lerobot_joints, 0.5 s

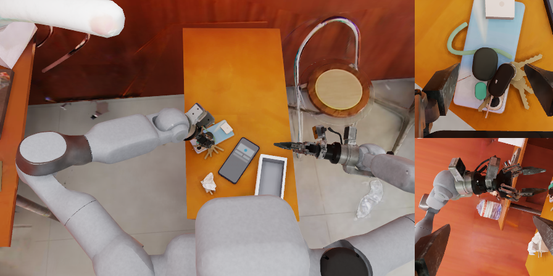R joints -147 -20 65 89 123 -13 -75, 392 -171 186, 17 98 7, 34 0 -94, 87. L joints -38 -51 89 -106 -100 37 -12, 484 53 61, 27 -34 -90, -79 -61 -1, 68. Camera -11 52 1273, 37 0 -93, -3 -100 -1
{"right_j1.pos": -146.7, "right_j2.pos": -20.2, "right_j3.pos": 65.1, "right_j4.pos": 89.5, "right_j5.pos": 123.0, "right_j6.pos": -13.0, "right_j7.pos": -74.6, "right_grip.pos": 99, "left_j1.pos": -38.4, "left_j2.pos": -50.5, "left_j3.pos": 89.3, "left_j4.pos": -105.9, "left_j5.pos": -99.8, "left_j6.pos": 37.4, "left_j7.pos": -12.1, "left_grip.pos": 77}

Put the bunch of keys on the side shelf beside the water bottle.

{"right_j1.pos": -146.7, "right_j2.pos": -20.2, "right_j3.pos": 65.1, "right_j4.pos": 89.5, "right_j5.pos": 123.0, "right_j6.pos": -13.0, "right_j7.pos": -74.6, "right_grip.pos": 100, "left_j1.pos": -38.0, "left_j2.pos": -54.5, "left_j3.pos": 97.0, "left_j4.pos": -103.2, "left_j5.pos": -99.5, "left_j6.pos": 29.8, "left_j7.pos": -11.1, "left_grip.pos": 77}
